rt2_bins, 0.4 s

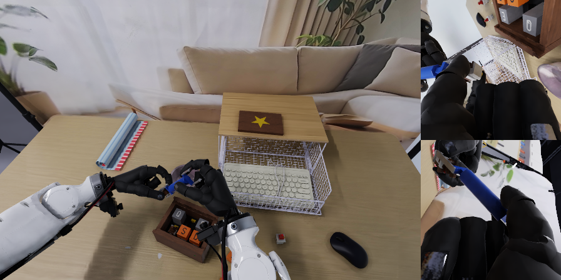R 398 50 286, 19 92 34, -98 17 11, 10, tips 11 -132 203, 14 -147 192, -20 -127 106, -7 -125 94, 13 -116 90. L 428 104 183, -44 -90 0, 87 -43 -22, 18, tips -12 138 205, 4 161 197, -19 130 106, -5 129 94, 12 123 88. Camera 93 -24 719, 70 1 -72, 1 -100 -1

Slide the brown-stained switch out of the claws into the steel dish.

0 128 128 128 128 128 128 255 128 128 128 128 128 128 128 128 128 128 128 128 128 128 128 118 134 130 129 130 130 255 128 128 128 128 128 128 128 128 128 128 128 128 128 128 128
